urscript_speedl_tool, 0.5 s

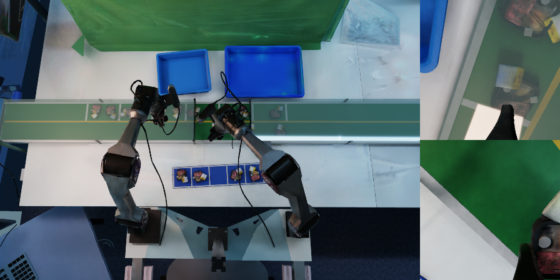R 20 1164 325, -2 100 4, 69 -2 72, 36. L -220 1138 389, 1 100 5, 32 4 -95, 56. Camera 1231, -2 97 24, 100 2 0

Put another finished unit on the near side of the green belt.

speedl(in_tool([-0.001, 0.000, 0.021, 0.00, -0.02, -0.01]), a=5) # right
rq_move(224) # right
speedl(in_tool([0.000, 0.000, 0.000, 0.00, 0.00, 0.00]), a=5) # left
rq_move(110) # left
